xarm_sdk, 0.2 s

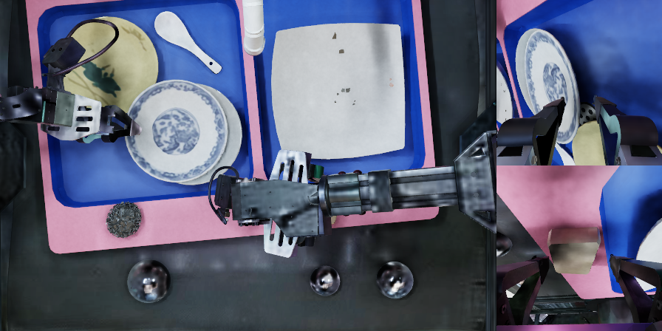R -69 -115 67, -8 -50 -86, 99 -15 0, 63. L 50 186 55, -6 -65 -76, 6 76 -65, 30. Camera -2 0 859, -1 -1 -100, 0 -100 1
right.set_servo_cartesian([-69.0, -115.4, 67.4, 179.9, 30.2, 81.1])
right.set_gripper_position(850)
left.set_servo_cartesian([50.3, 185.8, 55.1, -139.5, -0.5, 175.3])
left.set_gripper_position(409)

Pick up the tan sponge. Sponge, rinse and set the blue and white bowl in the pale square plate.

right.set_servo_cartesian([-74.1, -116.7, 56.6, 180.0, 30.3, 81.5])
left.set_servo_cartesian([51.6, 178.8, 52.4, -139.6, -0.8, 175.9])
left.set_gripper_position(407)
